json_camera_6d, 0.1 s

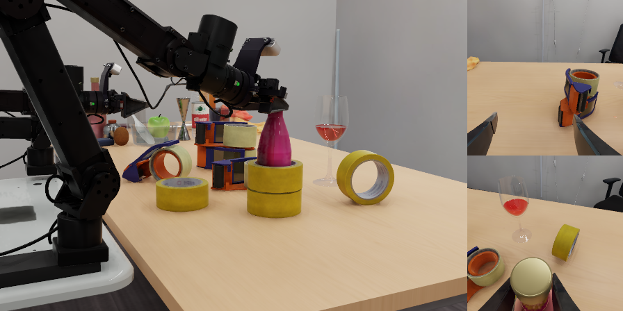R 77 -91 975, 71 23 67, 66 14 -74, 33. L -239 -134 1376, 90 -3 43, 43 17 -89, 73. Camera 288, 0 -98 -18
{"right": {"position": [0.077, -0.091, 0.975], "rotation": [0.261, -0.964, 0.055, 0.657, 0.136, -0.742], "gripper": 0.033}, "left": {"position": [-0.239, -0.134, 1.376], "rotation": [0.040, -0.986, -0.164, 0.428, 0.165, -0.888], "gripper": 0.073}}

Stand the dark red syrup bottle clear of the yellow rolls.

{"right": {"position": [0.078, -0.140, 0.969], "rotation": [0.216, -0.976, 0.016, 0.664, 0.135, -0.736], "gripper": 0.000}, "left": {"position": [-0.239, -0.134, 1.376], "rotation": [0.040, -0.986, -0.164, 0.428, 0.165, -0.888], "gripper": 0.072}}
